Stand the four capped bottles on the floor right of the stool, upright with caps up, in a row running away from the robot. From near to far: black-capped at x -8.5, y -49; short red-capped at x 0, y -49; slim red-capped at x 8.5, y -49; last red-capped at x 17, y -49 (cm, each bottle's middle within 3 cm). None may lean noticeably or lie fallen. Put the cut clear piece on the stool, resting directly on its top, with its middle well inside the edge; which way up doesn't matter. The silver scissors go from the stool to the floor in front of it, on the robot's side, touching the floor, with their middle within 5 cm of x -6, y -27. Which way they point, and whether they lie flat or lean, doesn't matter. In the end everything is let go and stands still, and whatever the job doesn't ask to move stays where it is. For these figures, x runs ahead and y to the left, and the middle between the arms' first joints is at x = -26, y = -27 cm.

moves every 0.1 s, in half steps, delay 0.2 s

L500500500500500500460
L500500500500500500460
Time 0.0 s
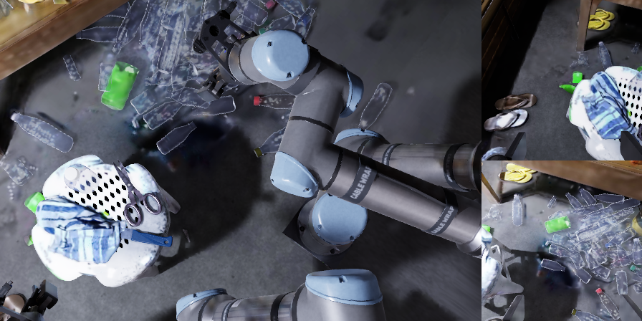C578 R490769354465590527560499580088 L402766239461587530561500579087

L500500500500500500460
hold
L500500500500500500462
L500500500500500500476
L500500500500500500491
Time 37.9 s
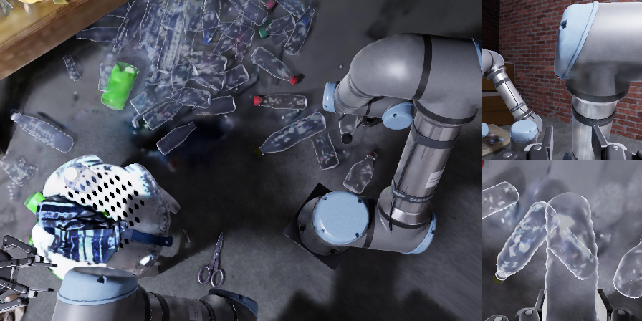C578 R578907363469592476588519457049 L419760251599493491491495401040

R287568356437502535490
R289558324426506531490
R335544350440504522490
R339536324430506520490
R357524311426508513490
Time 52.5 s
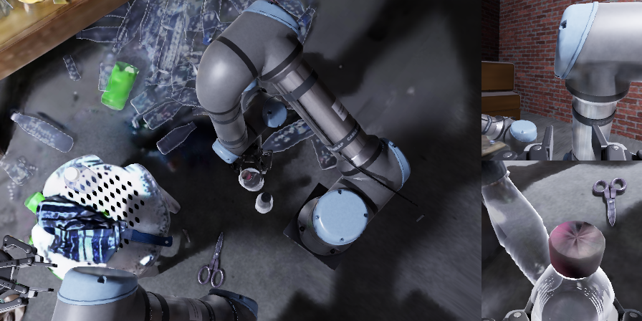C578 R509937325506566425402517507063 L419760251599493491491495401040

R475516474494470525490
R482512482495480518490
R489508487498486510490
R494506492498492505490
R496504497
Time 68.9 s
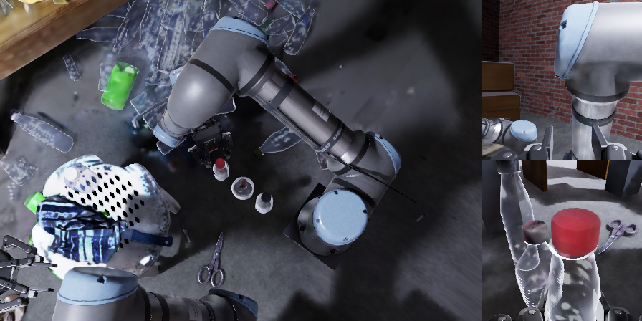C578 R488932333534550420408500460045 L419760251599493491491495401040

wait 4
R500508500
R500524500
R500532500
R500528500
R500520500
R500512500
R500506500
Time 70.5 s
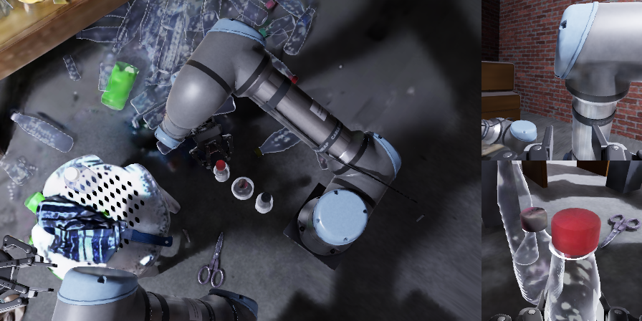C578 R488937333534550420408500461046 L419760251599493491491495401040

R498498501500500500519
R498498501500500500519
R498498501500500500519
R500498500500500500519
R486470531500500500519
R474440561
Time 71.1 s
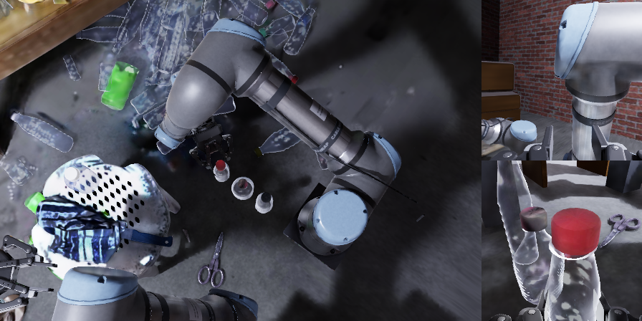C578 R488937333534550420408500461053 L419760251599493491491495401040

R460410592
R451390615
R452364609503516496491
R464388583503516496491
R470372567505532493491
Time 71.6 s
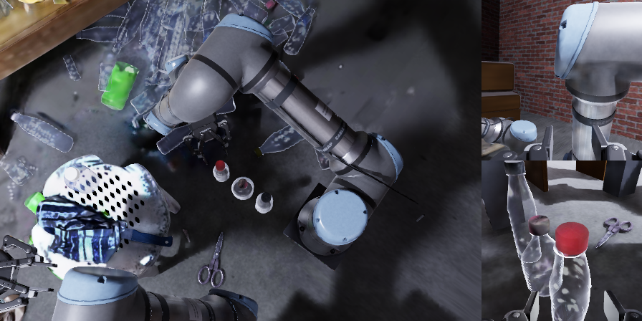C578 R484928342534550420408500461064 L419760251599493491491495401040

R479358543509544491490
R484336527510554489500
R492366515509544491500
R496404506505532493500
R499444503503518496500
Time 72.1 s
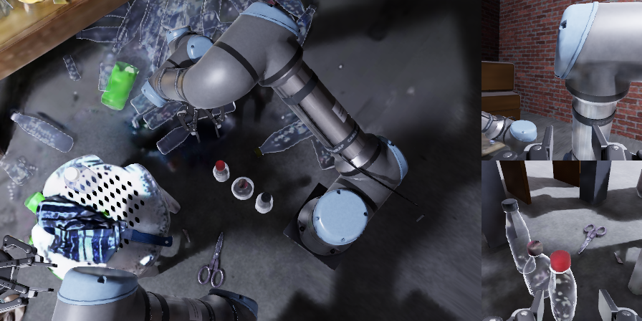C578 R479908352522551417403505478055 L419760251599493491491495401040

R501472502502510499500
R500486500
R500494500
hold
hold
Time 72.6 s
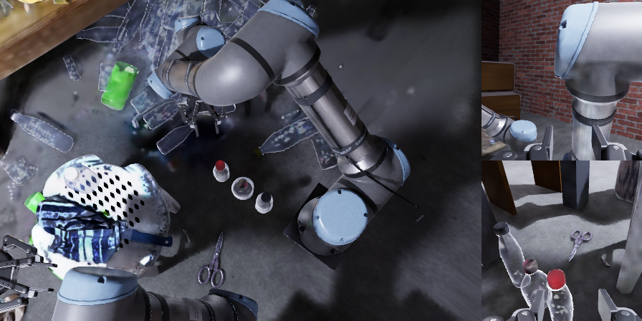C578 R479899353514553416401507488055 L419760251599493491491495401040

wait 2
R501500502
R504508509503504496500
R509522518506510495500
R516538528512516492500
R523556540516524488500
R533572551522532485500
R540584561524540482500
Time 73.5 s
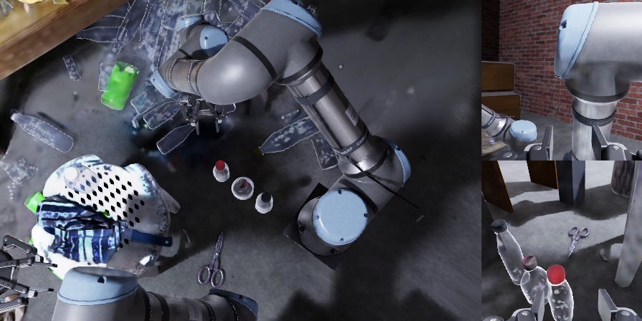C578 R479900355511555417401509492055 L419760251599493491491495401040

R548594572528548480500
R556602580532556478500
R564606587533564476500
R573608593534572475500
R581606599534578475500
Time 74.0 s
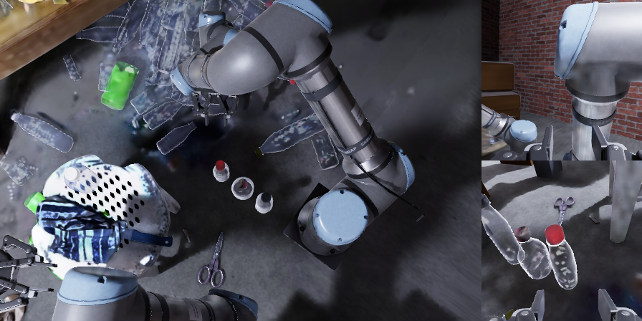C578 R485913364499565424403517516055 L419760251599493491491495401040

R589602602534586475500
R598596604534592475500
R606588602533596476500
R613580601532602478500
R620568598528604480500
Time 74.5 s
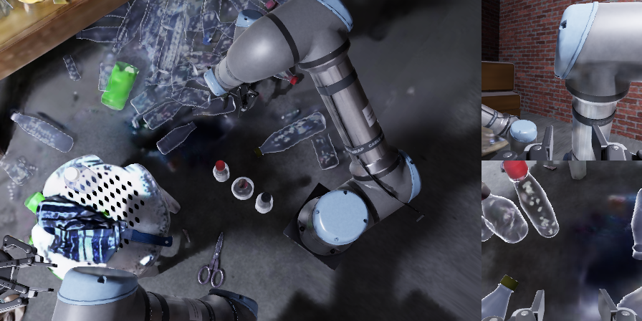C578 R497928380481579442421522557055 L419760251599493491491495401040

R626556593527606483500
R630544586525608488500
R633532578524608491500
R635520569522606494500
R633508561521604499500
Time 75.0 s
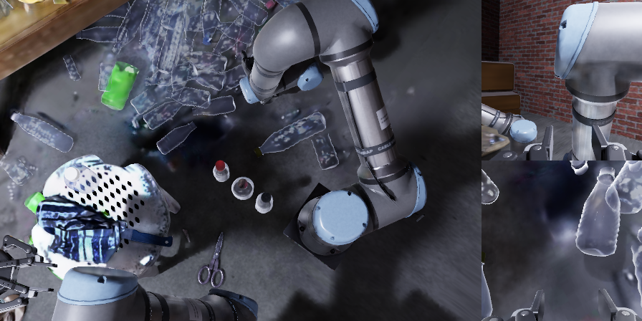C578 R515938395465589471465516592055 L419760251599493491491495401040

R631498552519600502500
R627488543518596505500
R621482535516588506500
R612478526515582508500
R603476520513572509500
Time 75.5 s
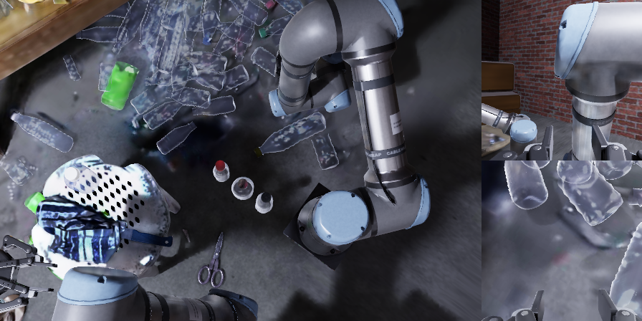C578 R534939404458591502518505598055 L419760251599493491491495401040

R590476512511564510500
R577478508511554508500
R562482504508542507500
R545488501504530505500
R529492500504518503500
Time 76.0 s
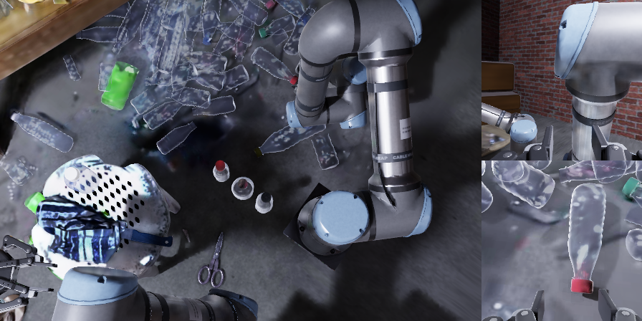C578 R549935408459588524552500585055 L419760251599493491491495401040

R517498499501510502500
R508500498
R505502497
R503504496
R501504497
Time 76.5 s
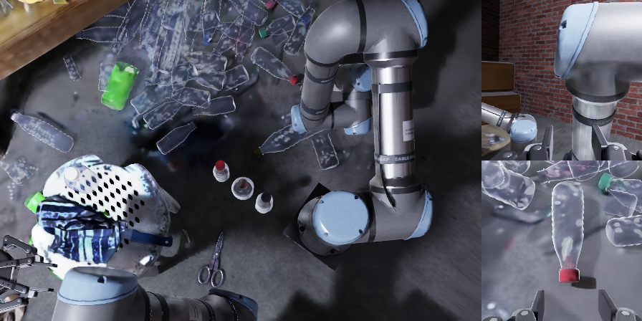C578 R554933408460587530560500580055 L419760251599493491491495401040

R501504497
R501504497
R501504497
R501504497
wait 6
R482536518
R448610545
R431648555
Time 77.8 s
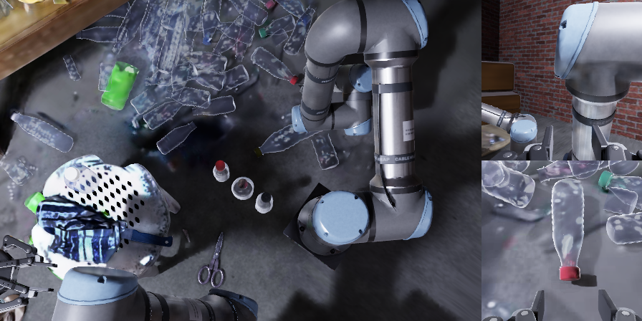C578 R554934408460587530561500580055 L419760251599493491491495401040

R438630547
R457594531
R475554517
R488526508
R495512503
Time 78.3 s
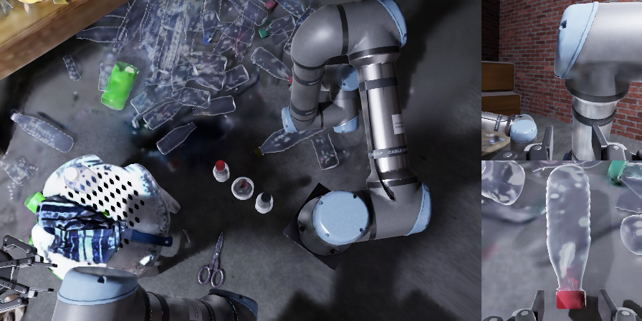C578 R546950414460587530560500580055 L419760251599493491491495401040

R496506502
hold
hold
hold
R500500500500502500460
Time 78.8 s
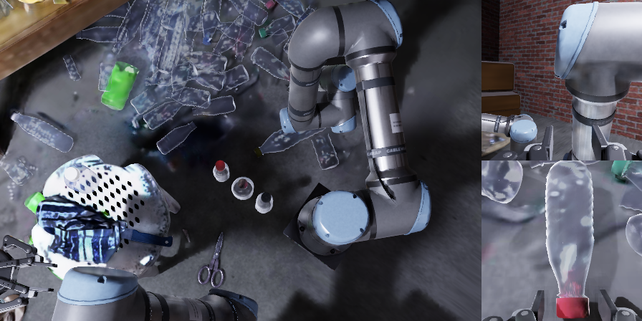C578 R545952415460587530561500580055 L419760251599493491491495401040

R500498500500502500460
R500498500500502500460
hold
R500498500500500500460
R500500500500500500467
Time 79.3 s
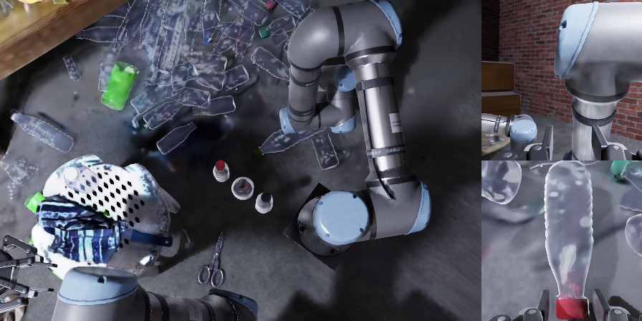C578 R545952415461587530561500579040 L419760251599493491491495401040

R496470497500500500467
R492440493500500500467
R480402481486506502490
R467372472469512504490
R452356456454518506490
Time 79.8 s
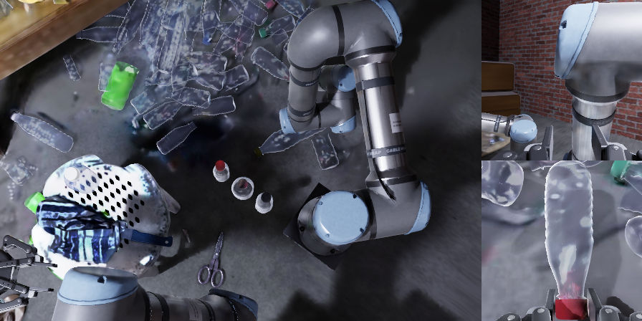C578 R545950414461587530561500579034 L419760251599493491491495401040

R441348446445520506490
R431346435440522509490
R426348429437524508490
R442384443452518507490
R438386439452520505490
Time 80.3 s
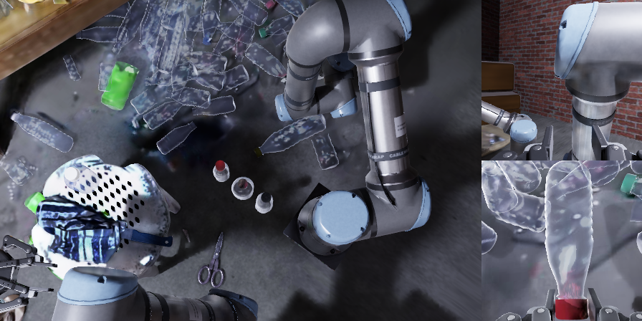C578 R538929408460591513567520571034 L419760251599493491491495401040

R434386436450520506490
R424378430445522506490
R416368422442524508490
R410364419437524508490
R409362415437524508490
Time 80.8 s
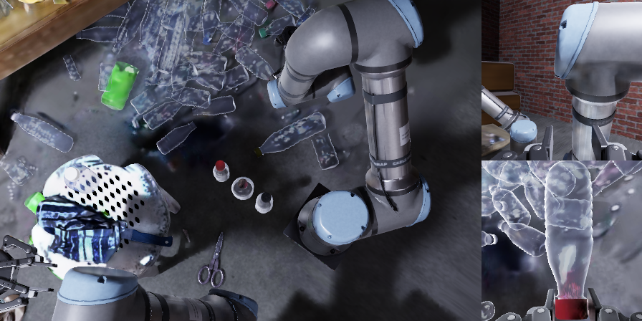C578 R527911399457590493573540555034 L419760251599493491491495401040

R430394436452518507490
R451426457467512505490
R473456475481508502490
R486478489492504502490
R494488496
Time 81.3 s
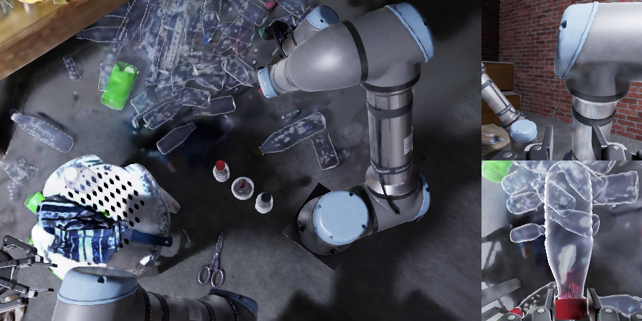C578 R516895388452584473576555534034 L419760251599493491491495401040

R497492499
R497496499
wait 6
R495500498496500500490
R479504488488504499490
R456510472473508495490
R427518455458516491490
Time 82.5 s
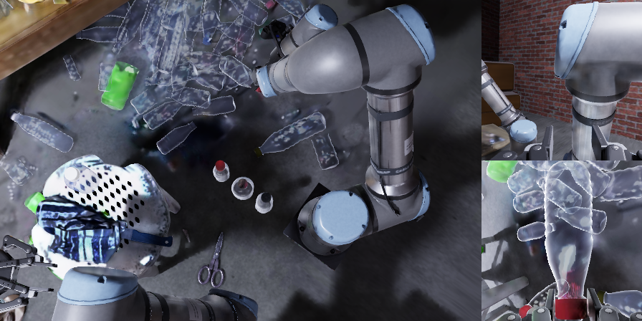C578 R514893387451582472577556531034 L419760251599493491491495401040

R401526432444520485490
R381530413430526478490
R366534396422530471490
R359534381413532462490
R357534371411532454490
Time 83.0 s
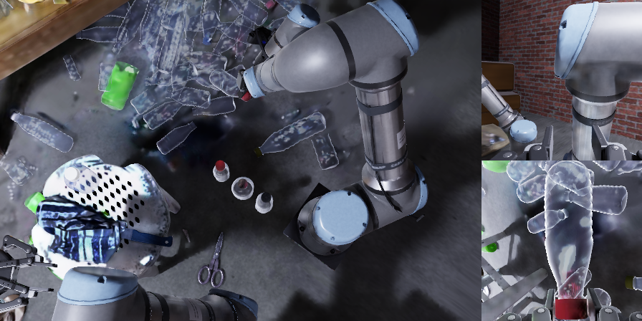C578 R503895379452577458581557512034 L419760251599493491491495401040

R361532367411530447490
R370528367415528443490
R384526374422524440490
R401522385433520443490
R420518403445516449490
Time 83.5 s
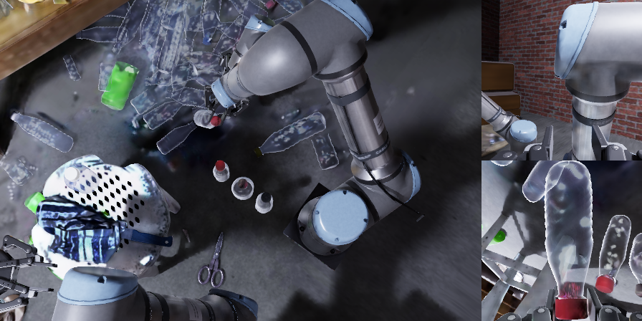C578 R482899361459562433591534476034 L419760251599493491491495401040

R443514427460512462490
R466510452475508474490
R480506472484504485490
R490504485491502491490
R497504493496502495490
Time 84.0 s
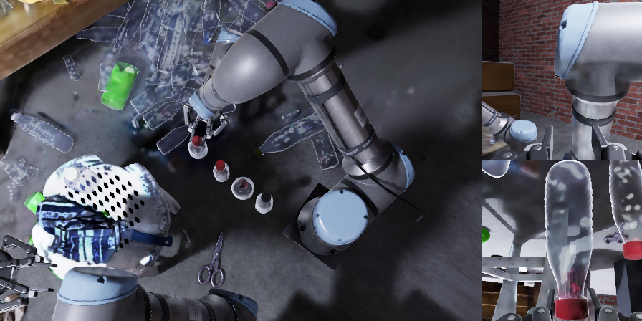C578 R470901347467551421593504464034 L419760251599493491491495401040

R498504496
R501504497
R502504499
R502504499
R502504499
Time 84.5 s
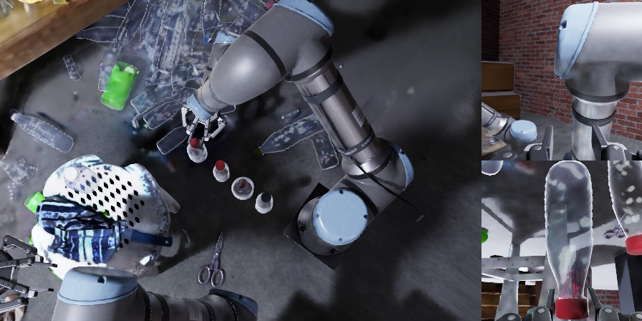C578 R469901346467550420593501463034 L419760251599493491491495401040

R502504499
R502504499
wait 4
R498532501
R498594501
R500626500
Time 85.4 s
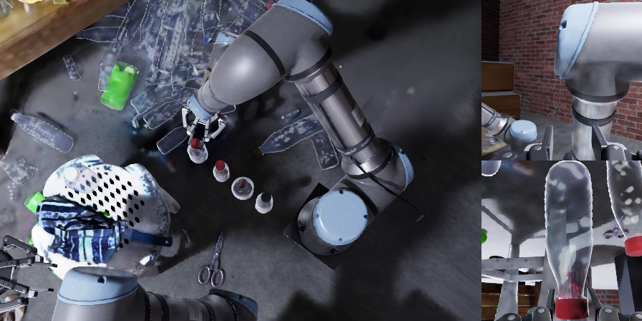C578 R470902346467550420593500462034 L419760251599493491491495401040

R500612500
R501580497
R501546497
R501522497
R500510500
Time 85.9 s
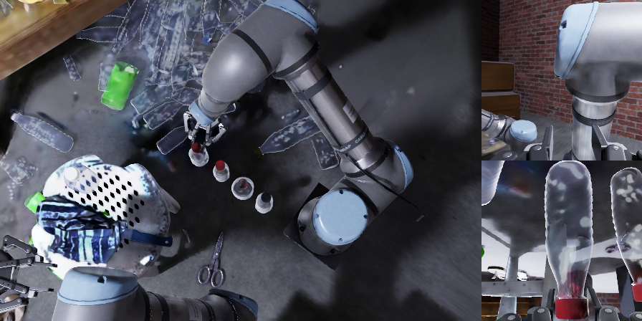C578 R469916346467550420593500462034 L419760251599493491491495401040

hold
hold
hold
hold
hold
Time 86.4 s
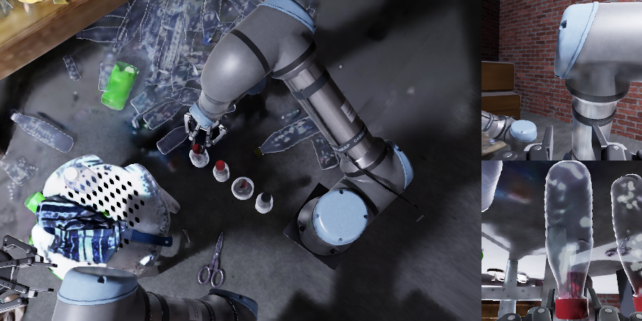C578 R470918346467550420593500462034 L419760251599493491491495401040

R500498500500500500519
R500498500500500500519
R500498500500500500519
R500498500500500500519
R512468530500500500519
R525440561
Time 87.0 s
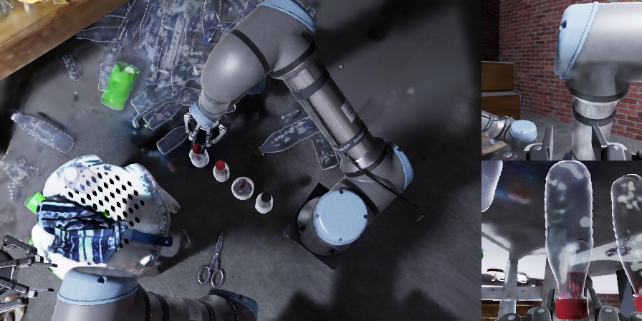C578 R470918346467550420593500462041 L419760251599493491491495401040

R538412593500500500535
R546392615500500500535
R539410595500500500535
R527436567500500500535
R516462539500500500526
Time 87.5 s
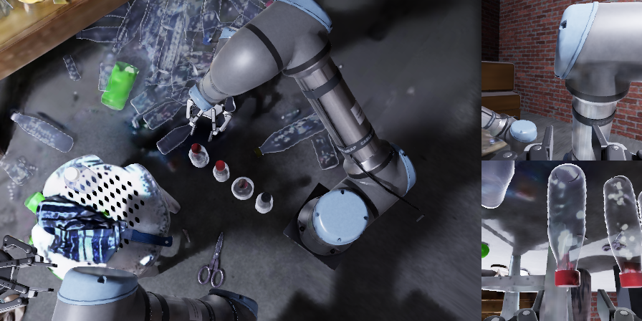C578 R473909355467550420593500462057 L419760251599493491491495401040

R508480521500500500510
R503492510
R501496506
hold
hold
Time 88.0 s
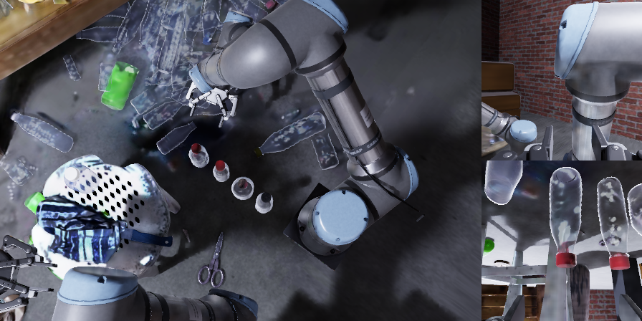C578 R476903361467550419593500462087 L419760251599493491491495401040

hold
R512506503504498503500
R546526504512492503500
R597554509524482504500
R661582512536472505500
R720608515547460506500
R685590511540466505500
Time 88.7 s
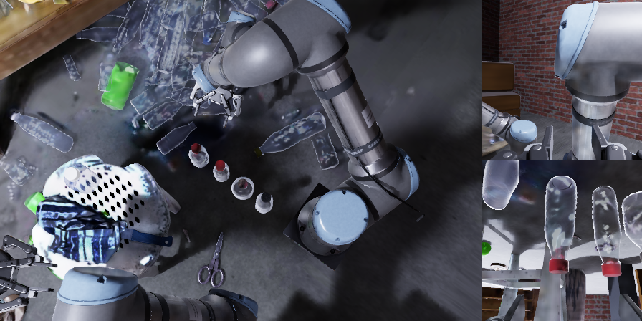C578 R481906362469553421594503465087 L419760251599493491491495401040

R722598509544460503500
R751600506547454500500
R706578504537462498500
R736580498539456494500
R751572491540452490500
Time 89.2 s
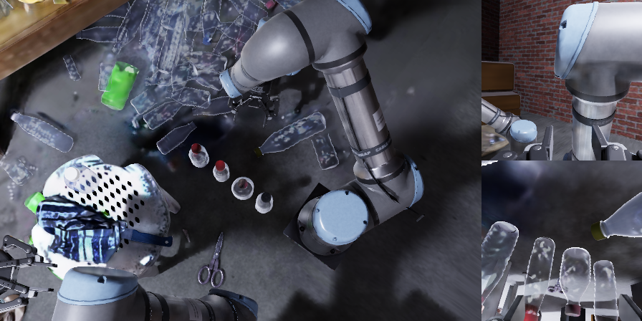C578 R513920365483570430598511486087 L419760251599493491491495401040

R701556490531462492500
R713548487530458488500
R704536482524460486500
R690528480522462485500
R655520481516470488500
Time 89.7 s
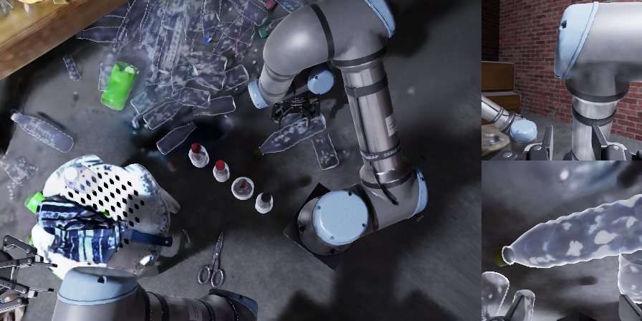C578 R546930364500582443599507510087 L419760251599493491491495401040

R606512485511478490500
R564508490506488495500
R534504493503494496500
R517502494
R509502496
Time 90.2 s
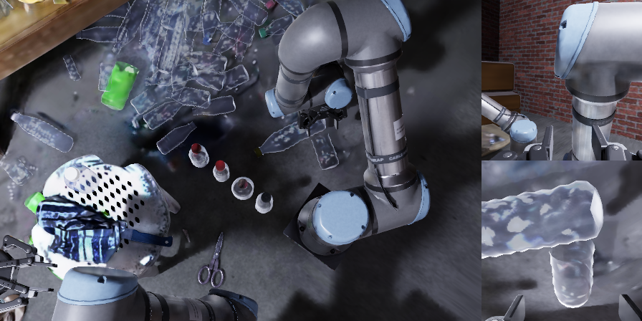C578 R567933363512586451597500525087 L419760251599493491491495401040

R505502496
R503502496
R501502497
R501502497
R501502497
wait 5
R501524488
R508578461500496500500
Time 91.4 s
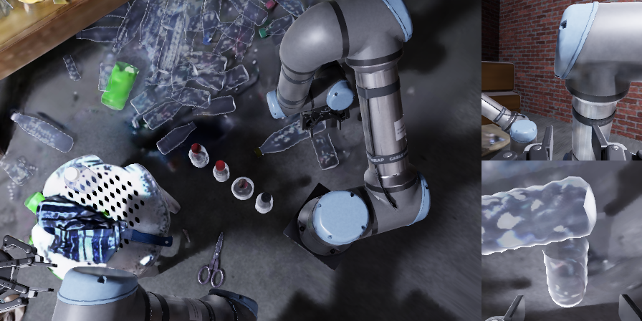C578 R568933362513586451597500526087 L419760251599493491491495401040

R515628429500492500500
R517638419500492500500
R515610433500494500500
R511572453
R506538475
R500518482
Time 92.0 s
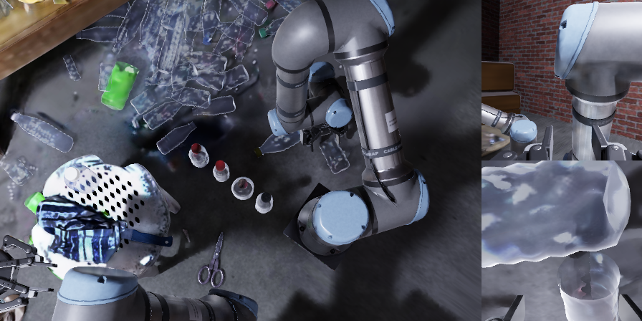C578 R570948354515587452596499528088 L419760251599493491491495401040

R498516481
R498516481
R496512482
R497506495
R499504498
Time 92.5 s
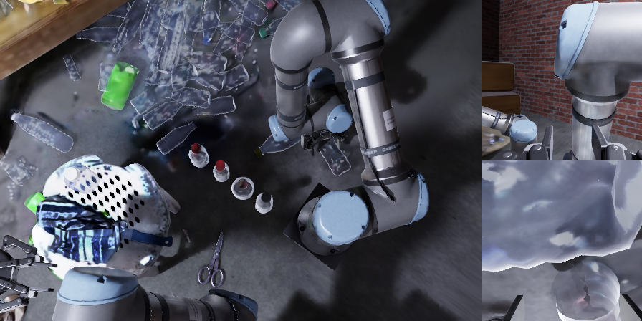C578 R571951352515586452596499529087 L419760251599493491491495401040

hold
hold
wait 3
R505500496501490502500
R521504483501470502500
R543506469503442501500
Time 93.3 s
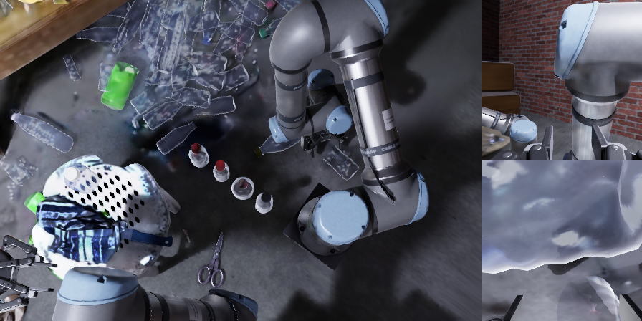C578 R571952351515586452596500529088 L419760251599493491491495401040

R562502457500420500500
R571498457500410500500
R564494467499420498500
R545492478499442498500
R528492489499464498500
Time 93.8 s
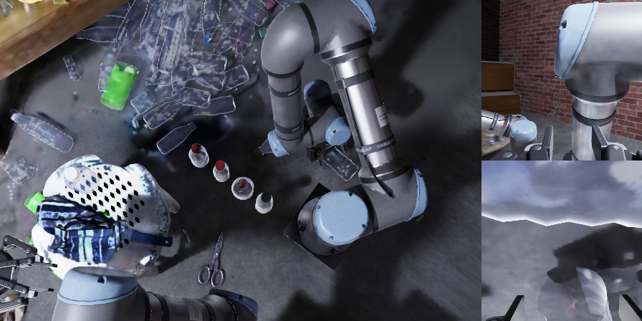C578 R577953346528587459583500555087 L419760251599493491491495401040

R515494495500480500500
R508496498500490500500
R504498500
hold
hold
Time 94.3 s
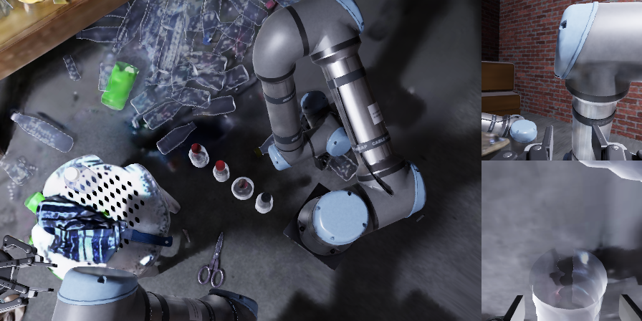C578 R582952344536587465571500571087 L419760251599493491491495401040

hold
hold
R500498500500500500460
R498498501500500500460
R498498501500500500460
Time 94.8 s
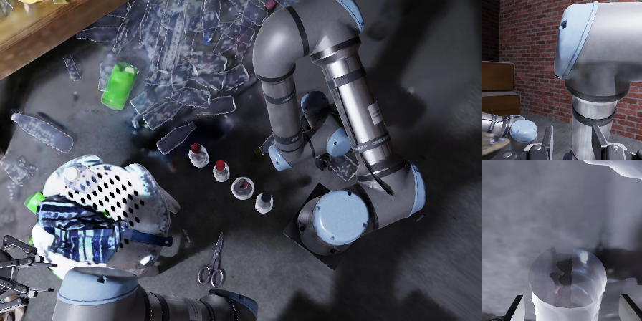C578 R582952344536587465570500571087 L419760251599493491491495401040

hold
R498500501500502500460
R498500501500502500460
R498500501500502500460
R498500501500500500460
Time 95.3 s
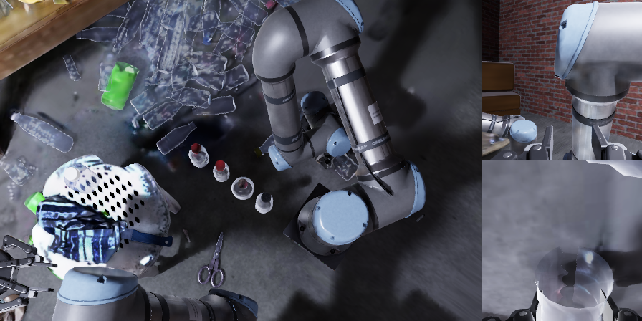C578 R582952344536586465570500572057 L419760251599493491491495401040

R492472502500500500460
R487442500
R468400493502494508490
R454370487501490517490
R435350480502484523490
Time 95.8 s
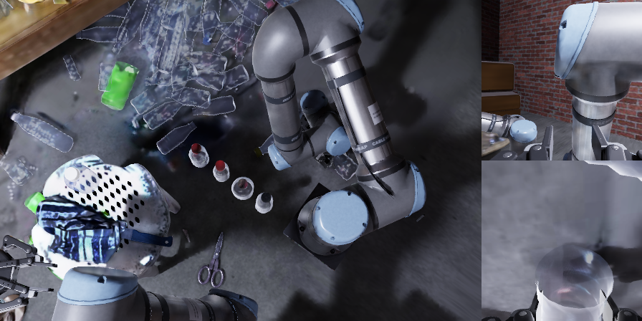C578 R581949344536586465570500571057 L419760251599493491491495401040

R424338476502480528490
R440374480502484523490
R433374476500484524490
R429372476501482526490
R418360473502480528490
